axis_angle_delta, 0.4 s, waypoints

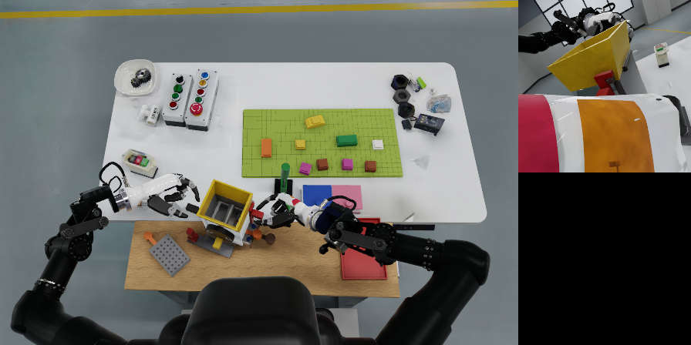R 358 -5 184, -1 100 -8, 89 -3 -45, 42, tips -72 106 182, -80 175 201, -69 120 145, -87 120 134, -108 124 127. L 365 165 215, -53 -82 -21, 85 -51 -14, 45, tips -1 134 173, 4 201 183, 17 144 132, 32 153 122, 53 161 116. Camera 19 -29 1207, 41 2 -91, 2 -100 -2

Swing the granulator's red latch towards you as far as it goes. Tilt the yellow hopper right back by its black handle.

right position: 0.0 0.0 0.0; rotation: -0.47 -0.07 0.88 0.1; gripper: 4.0; thumb: 0.0 0.0 0.0; index: 0.0 0.0 0.0
left position: -0.1 -0.3 0.1; rotation: 0.02 -0.41 0.91 0.4; gripper: 4.2; thumb: 0.0 0.0 0.0; index: 0.0 0.0 0.0
